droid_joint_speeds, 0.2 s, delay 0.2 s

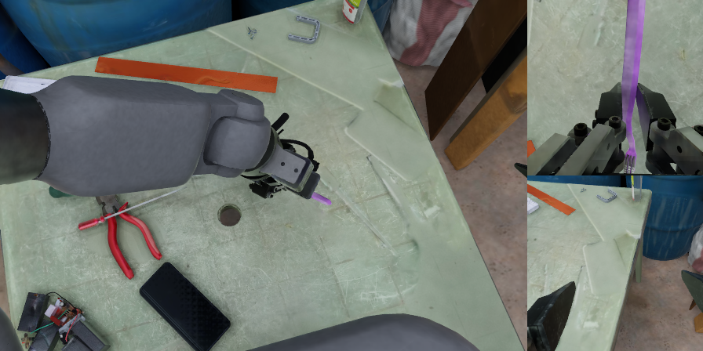R joints -137 53 113 123 54 -31 -49, 294 -453 243, 75 30 -60, 38 -93 2, 88. L joints 118 88 -75 -104 -59 10 23, 382 -107 93, 6 -32 -95, -71 65 -27, 13. Camera 103 8 916, 34 -8 -94, -24 -97 0

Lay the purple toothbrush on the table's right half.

[0.00, 0.00, 0.00, 0.00, 0.00, 0.00, 0.00, 0.00, 0.61, 0.07, -0.48, 0.29, 1.39, -0.19, 0.36, 1.00]
